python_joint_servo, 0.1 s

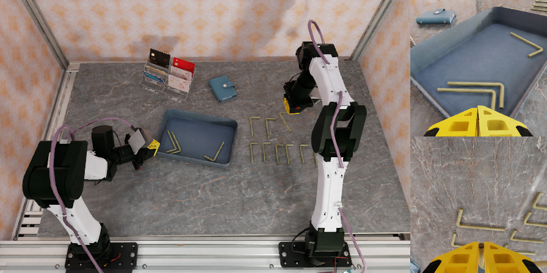R joints 0 137 130 -88 -9 78, 447 -278 94, -7 16 -99, -98 -20 4, 4. L joints 3 102 27 39 53 34, 335 169 55, 47 -81 -36, -87 -49 -6, 0. Camera -149 9 952, 50 0 -87, -1 -100 0
right.servo_j([-0.005, 2.383, 2.278, -1.529, -0.157, 1.362])
right.gripper.move(0.004)
left.servo_j([0.049, 1.786, 0.477, 0.672, 0.933, 0.600])
left.gripper.move(0.000)

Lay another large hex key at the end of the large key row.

right.servo_j([-0.069, 2.330, 2.128, -1.310, -0.199, 1.578])
right.gripper.move(0.000)
left.servo_j([0.049, 1.798, 0.469, 0.602, 0.897, 0.604])
